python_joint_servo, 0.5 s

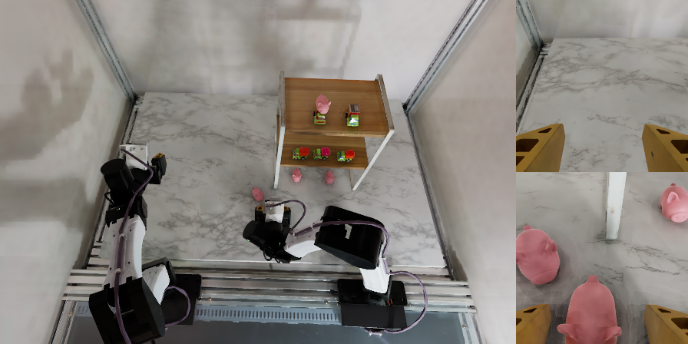R joints 71 117 46 15 55 49, 259 -7 15, 88 1 -48, 2 -100 2, 62. L joints 22 56 31 2 20 9, 336 369 212, 93 -2 -36, -2 -100 0, 49. Camera -127 47 978, 48 0 -88, 3 -100 2
right.servo_j([1.231, 2.035, 0.798, 0.266, 0.964, 0.852])
right.gripper.move(0.062)
left.servo_j([0.384, 0.985, 0.549, 0.041, 0.351, 0.163])
left.gripper.move(0.049)

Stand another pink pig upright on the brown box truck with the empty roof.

right.servo_j([1.225, 2.039, 0.807, 0.278, 0.944, 0.845])
right.gripper.move(0.019)
left.gripper.move(0.050)
